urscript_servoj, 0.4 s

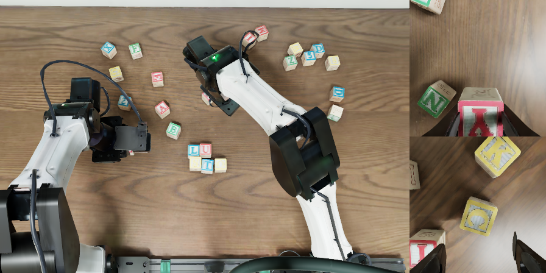R joints 32 134 112 -64 17 78, 424 -41 66, 21 -21 -96, -72 -70 0, 52. L joints 3 92 57 -49 17 93, 288 216 81, 9 -28 -95, -100 -1 -9, 30. Camera 24 36 911, 33 -2 -94, 0 -100 2
servoj([0.5604, 2.3350, 1.9489, -1.1107, 0.2889, 1.3605]) # right
rq_move(118) # right
servoj([0.0499, 1.6120, 0.9864, -0.8586, 0.3043, 1.6156]) # left
rq_move(178) # left

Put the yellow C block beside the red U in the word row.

servoj([0.5394, 2.4397, 2.1284, -1.2483, 0.3357, 1.6639]) # right
servoj([0.0566, 1.6097, 0.9600, -0.8527, 0.3465, 1.6357]) # left
rq_move(194) # left
